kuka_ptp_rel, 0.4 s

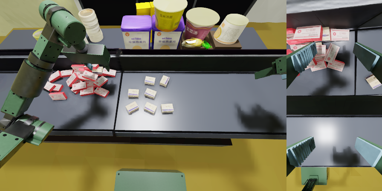R joints 165 -59 -110 -91 49 132 25, 624 -408 191, 37 0 -93, -1 -100 0, 86. L joints -147 -85 129 -81 -30 111 -36, 736 264 97, 25 0 -97, -7 -100 -2, 79. Torso joints 572. Base. Head 14 41. Camera 365 34 520, 46 3 -89, 2 -100 -2

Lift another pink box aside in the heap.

L: PTP_REL {A1 -6.34, A2 4.19, A3 -6.22, A4 11.35, A5 -6.58, A6 -1.05, A7 6.62}
L: GRIP(78.9)
